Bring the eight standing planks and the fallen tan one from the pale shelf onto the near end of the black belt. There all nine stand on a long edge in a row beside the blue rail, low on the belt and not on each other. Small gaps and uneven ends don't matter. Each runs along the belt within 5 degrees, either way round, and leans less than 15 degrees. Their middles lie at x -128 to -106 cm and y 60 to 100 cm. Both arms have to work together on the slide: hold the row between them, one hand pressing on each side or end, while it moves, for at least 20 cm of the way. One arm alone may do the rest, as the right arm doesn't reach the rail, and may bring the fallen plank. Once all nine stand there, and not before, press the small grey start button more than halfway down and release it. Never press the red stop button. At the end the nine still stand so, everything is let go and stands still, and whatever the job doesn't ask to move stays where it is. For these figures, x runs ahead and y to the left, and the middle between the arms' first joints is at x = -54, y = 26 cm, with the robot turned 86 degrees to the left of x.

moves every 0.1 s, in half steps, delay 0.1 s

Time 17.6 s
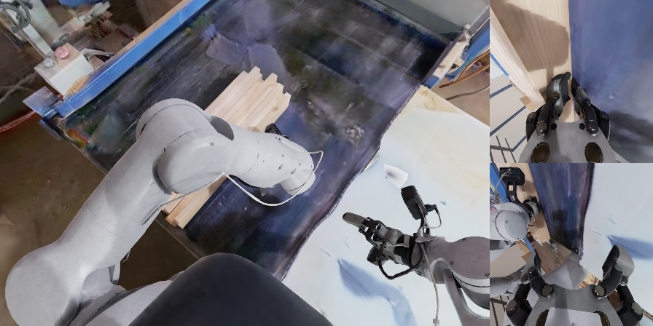C569 R559673279451579538561562450122e592614176 L492708336454581537562559448000e475595297

R517498485 L448498542
R519498484 L441498549e486484504
R516498488 L437498551e488486500
R515500489 L437494551
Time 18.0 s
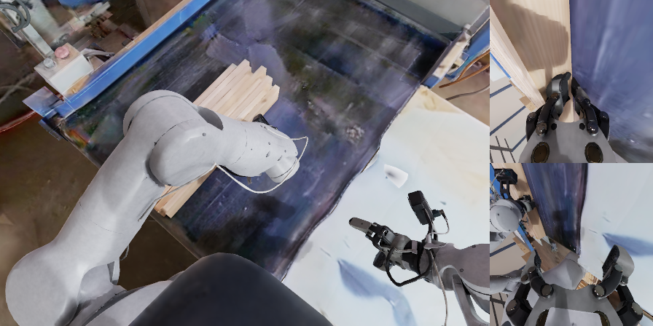C569 R562673276451579538561562450122e592614173 L484709343454581537562559448000e471593299

R515500489 L435496552
R509498495 L434496553
R504498500 L434498550
L436496549
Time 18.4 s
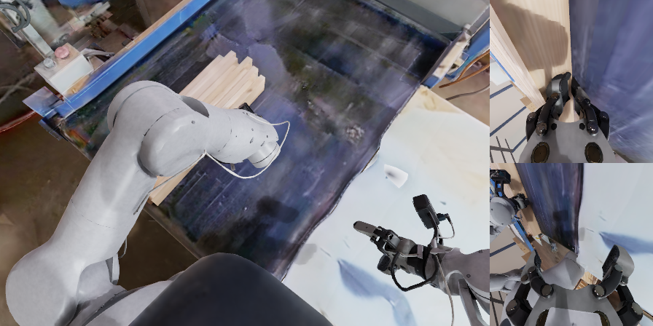C569 R564673274451579538561562450122e592615172 L473708352454581538562559448000e467591302

L434496550
L435496552
L434496550
L434496550
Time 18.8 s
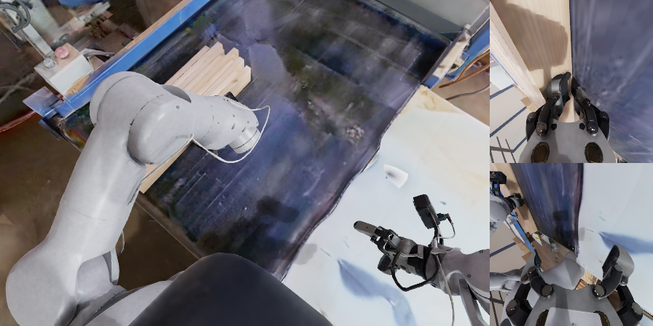C569 R564673274451579538561562450122e592615172 L460708362454581537562559448000e460591306

L436496554
L436496554
L436496554
L435498552e460510523
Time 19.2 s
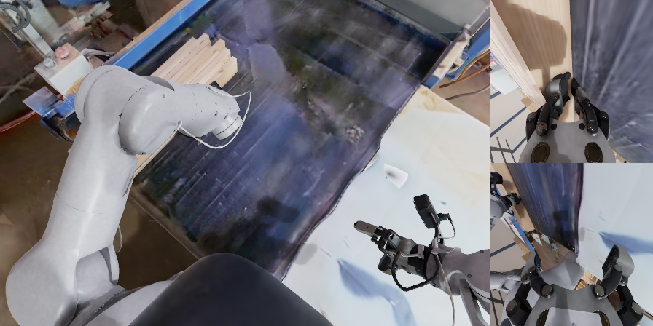C569 R564673274451579538561562450122e592615172 L450708371454581537562559448000e455591309

L435498552e459510522
L434498550
L434498550
L434496553
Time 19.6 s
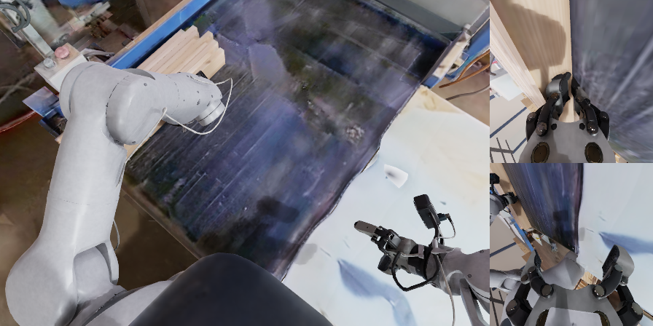C569 R564673274451579538561562450122e592615172 L440708380454581537562559448000e449593313

L436496549
L441496546
L452496537
L460496530e476510510
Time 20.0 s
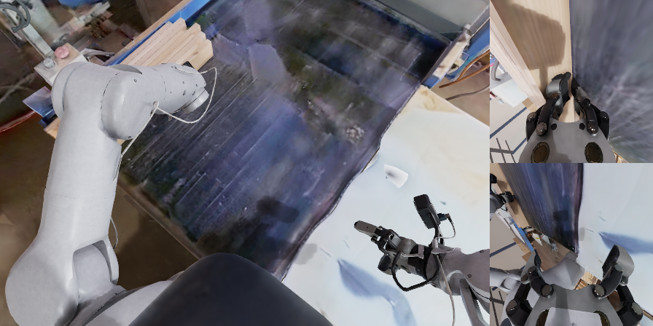C569 R564673274451579538561562450122e592615172 L430708388454581537562559448000e444596316

L468498524e477510509
L471498522
L488482507
L500466496
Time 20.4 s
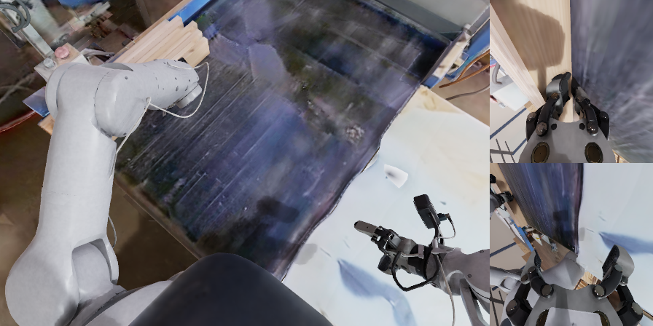C569 R564673274451579538561562450122e592615172 L426708391455581537562558448000e441596317

L497440499503498501500
L498428504
L497426506499500498500
L483428507
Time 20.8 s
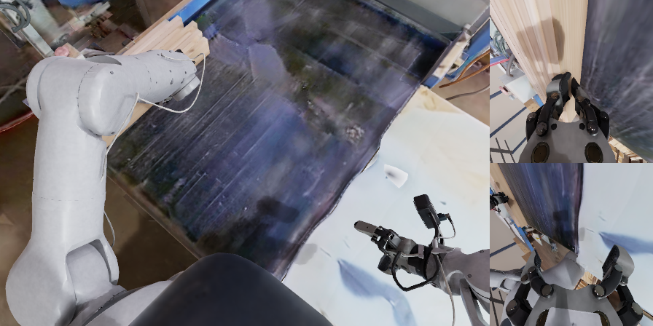C569 R564673274451579538561562450122e592615172 L426697390455581537563558448000e439589313

L471428510501500497500
L469436507e459466482
L463448503498498497500e456472484
L457456502
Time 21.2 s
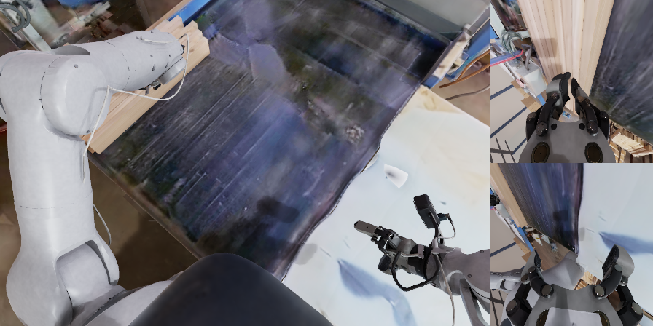C569 R564673274451579538561562450122e592615172 L421684392456582536563557448000e433582309

L444462503498500497500
L441468502
L438470501
L441470502499500498500
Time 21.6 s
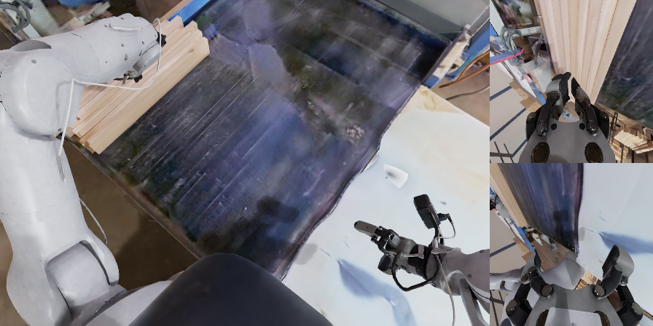C569 R564673274451579538561562450122e592615172 L408676392457583535564555447000e424578306

L440470500498500497500
L438470504
L439468506501498497500
L439468503498498497500e455498487
